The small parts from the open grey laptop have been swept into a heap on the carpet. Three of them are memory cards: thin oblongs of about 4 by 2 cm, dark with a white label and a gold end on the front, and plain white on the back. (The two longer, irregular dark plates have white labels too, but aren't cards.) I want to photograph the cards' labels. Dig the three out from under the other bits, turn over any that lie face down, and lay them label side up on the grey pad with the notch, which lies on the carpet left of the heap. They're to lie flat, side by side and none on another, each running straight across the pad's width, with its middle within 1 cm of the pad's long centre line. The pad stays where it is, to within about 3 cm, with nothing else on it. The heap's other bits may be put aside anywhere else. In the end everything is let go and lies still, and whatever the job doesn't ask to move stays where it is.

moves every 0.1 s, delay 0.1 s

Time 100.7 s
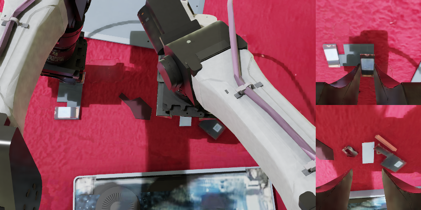C570 R510670309501597525600501494046 L458671326463593500504501600020

R498503503 L495498502501499505490
R498503503 L495498501501498505490
R499503503 L495498503502498505490
R498503503 L495498503502499505490
R498503503 L495498503502499505490
R499503503 L495498502501499505490
R498503503 L495498501501499505490
R499503503 L495498503502499505490
R498503503 L495498503502499505490
R499503503 L495498502501499505490
R499503503 L495498502501499505490
R499503503 L495498503502499505490
R498503503 L495497503502499505490
R498503503 L495497502502499505490
R499502503 L495497502502499505490
R498500503 L495497502501499505490
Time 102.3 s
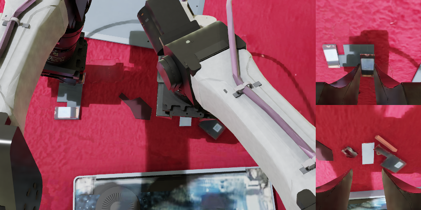C570 R510670309501597524600500494046 L458671326463593500504501600020

R498500503 L495497501501499505490
R498500503 L495497503502499505490
R498500503 L495496503502499505490
R500502503500501501488 L493498502502497504490
R501505504501501501488 L491500501501495503490
R502507503500501500493 L489502500501494503490
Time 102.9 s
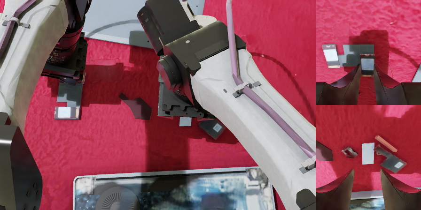C570 R509670310501597525600501494034 L458671326463593500503501600020

R504509501 L489504500500493502490
R506512499499502500500 L490505499500494502490
R507514500 L490506500500495502490
R509516497498502499500 L490506499499496502490
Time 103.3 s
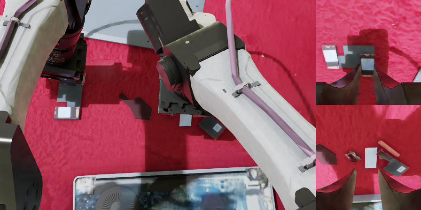C570 R508671311499596528600502494034 L458672325464593499501502600020

R510514495497502499500 L491506499499496503490
R509512495497502499500 L491507499499496503490
R509511496497502499500 L491508500499496503490
R509509497497502499500 L491506500499496503490
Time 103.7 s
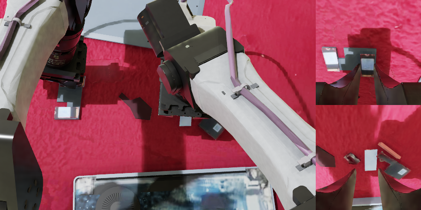C570 R509673311500596527600502493034 L458674325464593497501503600020

R509509497497502499500 L491507500499497503490
R509509497498502499500 L491507500499497503490
R509509497497502499500 L491508499499497503490
R509509496497502499500 L491511499498497503490
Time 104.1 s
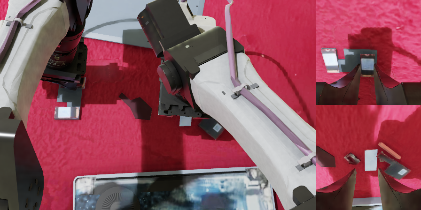C570 R509673311499596527600502493034 L458675325464593497501504600020

R509509497497502499500 L491514497497497503490
R500500500500500500500 L500500500500500500490
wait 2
R502500501
R502500501 L499501499500500500514
R502500501 L499501499500500500507
R502500501
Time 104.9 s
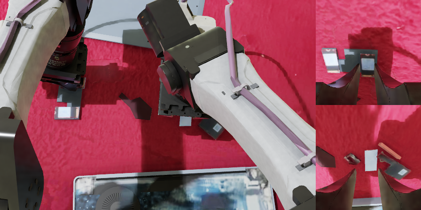C570 R509673311499596527600503493034 L458675324464593496502505600028

R502500501 L499500502
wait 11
R502503499
R503505499499501499500
R505508498498501499500
R506510497497501499500
R506512497497501498500
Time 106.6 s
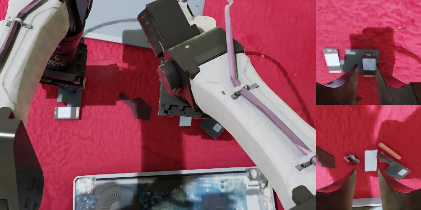C570 R509673311500596527600502493034 L458675324464593496502505600026

R506514496496501498500
R506513496496501498500
R506513496496501498500
R506512496497501498500
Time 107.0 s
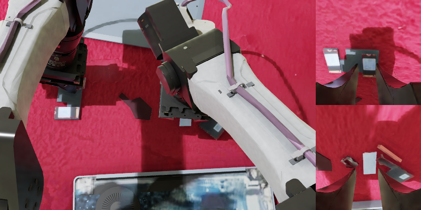C570 R509676310501597525600501493034 L458675324464593496502505600026

R506512496497501499500
R506514496496501498500
R506517495495501498500
R500500500500500500500
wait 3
R500501500500500500475
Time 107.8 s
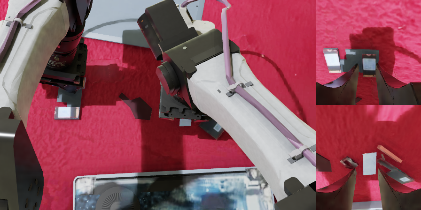C570 R509676310501597525600501493034 L458675324464593496502505600026

R500501500500500500475
R500501500500500500487
hold
hold
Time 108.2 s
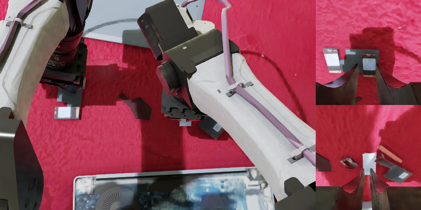C570 R509676310501597525600501493008 L458675324464593496502505600026

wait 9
R504498498
R508495497500501500500
R508495497500501500523
R507495497500501500523
R506494498500501500513
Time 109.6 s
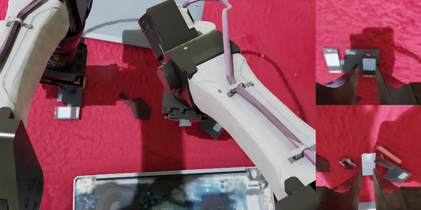C570 R509676310501597525600501493030 L458675324464593496502505600026

R506494498
R506494498
R505494498
R505497497
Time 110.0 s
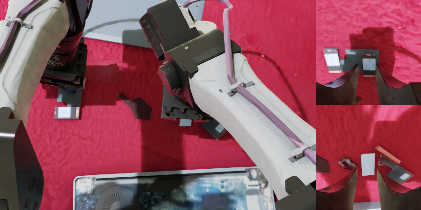C570 R510676311501597525600501492031 L458675324464593496502505600026

R505500496499501499500
R504502495
R504501497499500499500
R503501497
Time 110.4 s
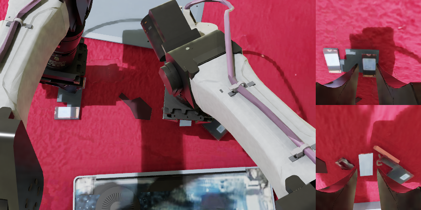C570 R510677310502597524600500492031 L458675324464593496502505600026

R503500498
R503500498
R503500498
R503500498
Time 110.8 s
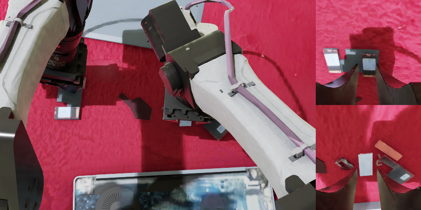C570 R510677310502597524600500492031 L458675324464593496502505600026

R503500498
R503500498
R503500498
R502500498
R502500498
R502500498
R502500498
R502500498
R502500498
R502500498
R502500498
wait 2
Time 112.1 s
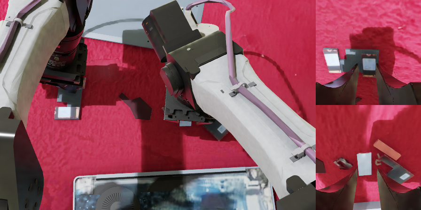C570 R511677310502597524600500492031 L458675324464593496502505600026

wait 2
R499500500500500500494
R498500500500500500495
R498500500500500500494
R497500501
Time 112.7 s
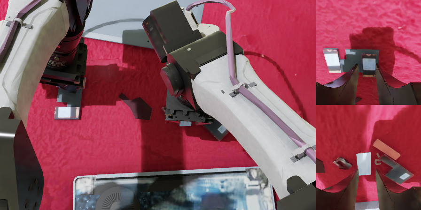C570 R511677309502597524600500492025 L458675324464593496502505600026

R497500501500500501484
R496500502500500501485
R496500501500500501491
R496500502500500501491
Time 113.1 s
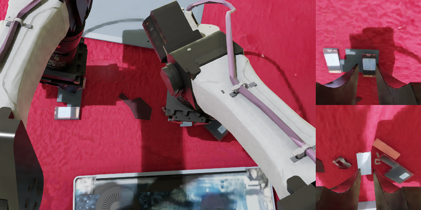C570 R511677309503597523600499492019 L458675324464593496502505600026

R496500502500500501491
R496500502
R496500502
R496500503
R496501502
R500500500500500500490
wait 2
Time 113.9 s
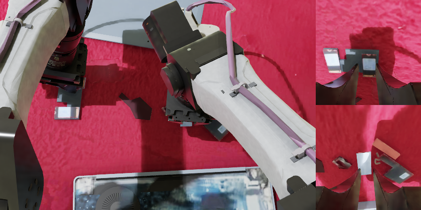C570 R511677309503597523600499492019 L458675324464593496502505600026

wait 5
R498487503503500502490 L500486504504499500500
R497473506507500503490 L500472506508499500500
R495466506509498506490 L501465507511500497539
R493460508512497509490 L503458507513502494539
R490462509514493514490 L504455503515505489521
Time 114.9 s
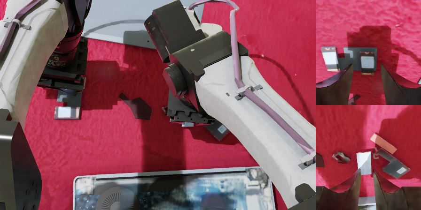C570 R512672309501596527600502492019 L459673325467594501502500600064

R487466507515490517490 L504456500516508486500
R485470502514486518490 L504460495515510484500
R483471500513484519490 L505463493514512483500
R482471500513483520490 L508465493513514482500
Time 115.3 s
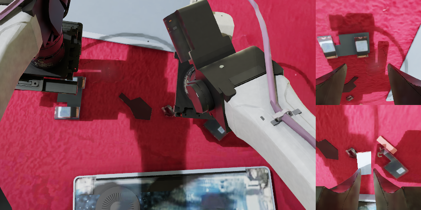C570 R510665311484590542599517501019 L461665326484597519507482598065

R481470499514482520490 L510466493514514481500
R481471498514481520490 L511467493515514481500
R480471497514481520490 L512467492515515481500
R480471497514481520490 L513466493515515481500
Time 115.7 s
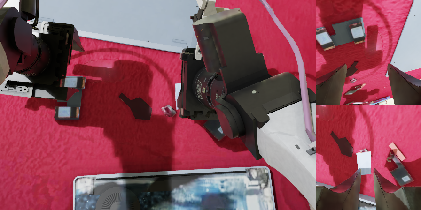C570 R508660312462578550593533518019 L463660324507594532514467593065

R480471496514481520490 L513466494515515481500
R480471495514480521490 L513467494515515480500
R480471495514480521490 L513467494516514480500
R480476494513480520490 L514468493517514480500
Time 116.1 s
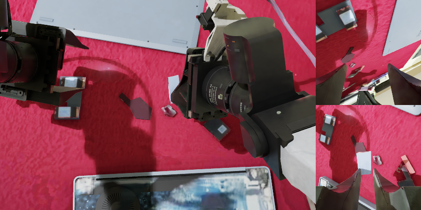C570 R505655313442561554581546535019 L466656323530586542516452586065

R479481492512480519490 L515467492517514480500
R480481491512479519490 L515469492516515480500
R481481491512479519490 L514471493515514479500
R482484491511479519490 L514473493515514479500
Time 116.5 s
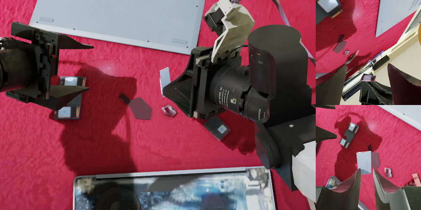C570 R501649314425539553565552555019 L470653322552570549514437576065

R482491489509479519490 L514476492514514479500
R483495487507480519490 L514478491514514478500
R484496486506480518490 L514480491513514478500
R485494487506480517490 L513484490511514478500
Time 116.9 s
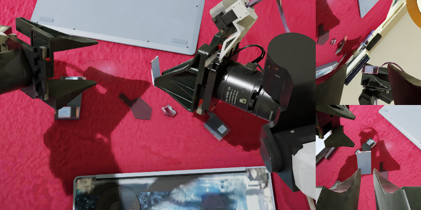C570 R498644315412513546546550573019 L474647322571548552509421561065

R486493489506479517490 L513486490509514477500
R487495489506479516490 L513487490507513478500
R487497490504479515490 L514488489504513479500
R489496493500484510490 L518490487499512483500
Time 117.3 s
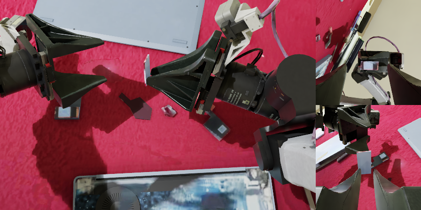C570 R494641314405489531523543587019 L478644322584524548500410544065

R493497495496489505490 L521493486496512487500
R495495497498493502490 L517494488495509491500
R496493500501495501490 L517495490495508494500
R496495501502496501490 L515497493495506496500
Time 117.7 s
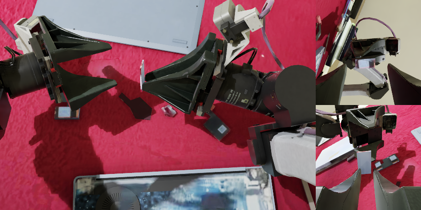C570 R494642312404487525516549586019 L482643318590515540495411545065

R496495501503496500490 L515498495497505498500
R497495502503496500490 L514498496498504499500
R497495502504497500490 L512498496499504499500
R497495502504497500490 L510498497499503499500
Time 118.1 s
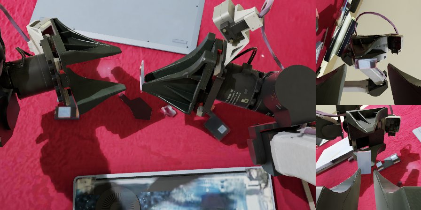C570 R493642312404487525515549586019 L485643317592515536496412547065

R497498501502497500490 L507498498
R497501499501497500490 L505498499
R497501499501497500490 L504499499
R497501499501497500490 L504499499
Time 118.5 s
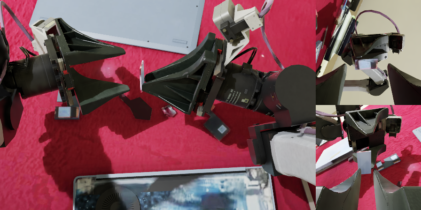C570 R493642312404487524515549586019 L486643317592515535496411546065

R497500499501497500490 L504499499
R497501499502497500490 L504499499
R498500500502497500490 L504499499
R498500500502497500490 L503499499
R497499500502498500490 L502499500
R498498501
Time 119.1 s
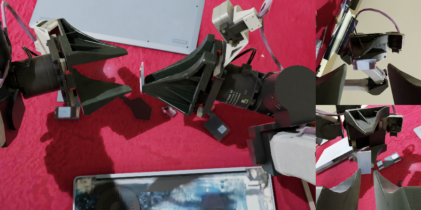C570 R493642312404487524514550586019 L487643316593514534496412547065

R498498501
R498498501
R498498501
R498498501
R498498501
R498498501
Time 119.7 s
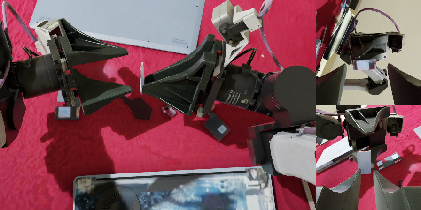C570 R493642312404487523514549586019 L487643316593514534496412548065

R498498500
R499498500
hold
hold
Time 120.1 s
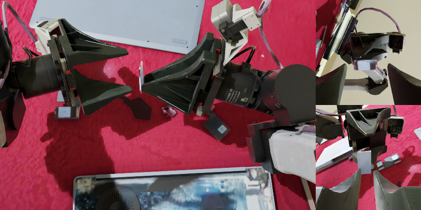C570 R493642312403486522513548587019 L487643316593514534496412548065

L503495497501501500500
L507491494502502500500
L510491492502503500500
L511492492502503500500
L510492493502503500500
L509492493
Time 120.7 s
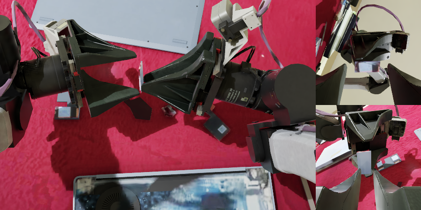C570 R493642312404486522513548587019 L491643315594514531498412548065

L507492494
L503495495501501500500
L501499497499500501500
L499501498
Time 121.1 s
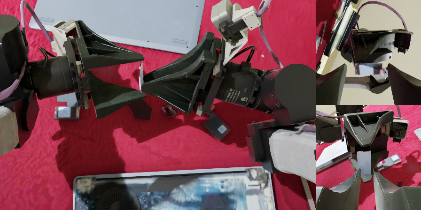C570 R493642312404486522513548587019 L493643314595515529498413550065

hold
L499498499
L499498499
L499498499
L499498499
L499498499
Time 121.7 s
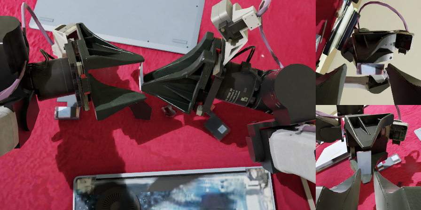C570 R493642312404486522513548587019 L493643314595515529499413550065

L499498499
L500497499
L499497499
L499497500
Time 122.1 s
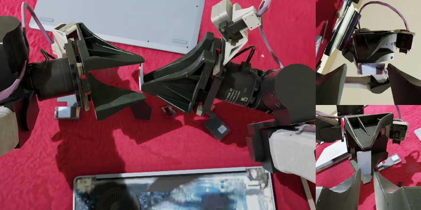C570 R493642312404486522513548587019 L493644314595515529499413549065

L500497500
L499497500
L499497500
L500497500
L499497500
L499497500
L499497500
L499497500
L499497500
L500497500
L500497500
L499497500
L500497500
L499497500
L500497500
L500488502503499500495
L499479504506499500495
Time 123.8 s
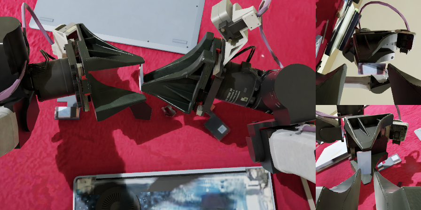C570 R493642312404486522513548587019 L493644314595515529499413549063

L499480504506499500490
L499484504505499500493
L499489504503499500500
L499491504
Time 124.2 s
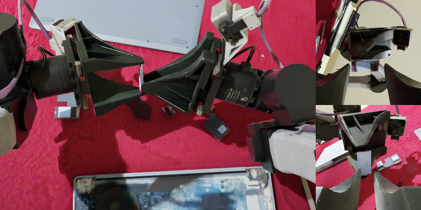C570 R493642312404486522513548587019 L493641313595514529499411546054

L499491504
L499491504
L499491504502499500475
L499492504502499500476
R500503498 L500492504502500500487
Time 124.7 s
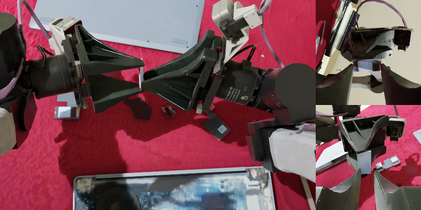C570 R493641313404485523514547587019 L493641314594514530499411545042

R500504497 L500492503502500500489
R500504497 L500492503502500499489
R500504497 L500492504502500499489
R500504498 L500495503500500499490
R500504497 L500499502
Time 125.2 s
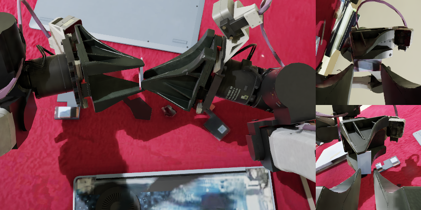C570 R493641313404485523514547587019 L493640314594514530499411545042

R500504497 L500502501498500499490
R500504498 L500504501497500499490
R500504498 L500506501496500499490
R500504498 L500506501496500499490
R500504498 L500506501496500499490
R501504498 L500506501496500499490
R501504498 L500506501496500499490
R500504498 L500506501497500499490
R500504498 L500506500497500499490
R500504498 L499505500497500500490
R500504498 L500505500497500500490
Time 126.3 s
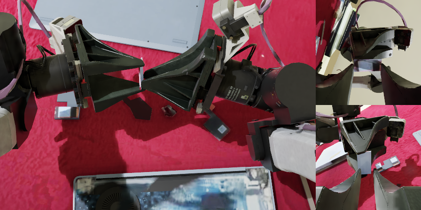C570 R493641313404485523514547587019 L493641314595514529499411545042

R500504498 L500505501497500500490
R501503498 L500504501
R501503499 L500504501
R500503499 L500504501
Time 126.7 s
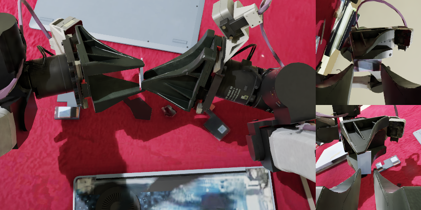C570 R493641313404486523514548587019 L493641314595514529499411546042

R500503499 L500504501
R500503499 L499504501
R501503499 L500504501
R500503499 L500504501
R500503499 L500504501
R500503499 L500504501
R501503499 L500504501
R501503499 L500504501
L499503501
L499502501
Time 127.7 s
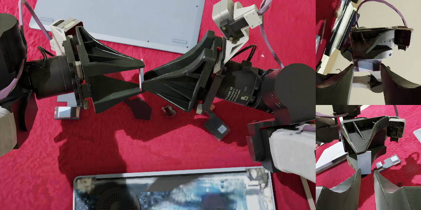C570 R493641313404486524514549586019 L493641313595514529499412547042

hold
hold
hold
R499500499501499500514
R499500499501499500514
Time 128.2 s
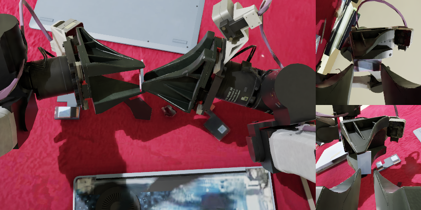C570 R493642313404486523514549586021 L493642313595515529499412548041

R500499500501499500511
R500498502 L500498501
R500497503 L500498501
R500497503
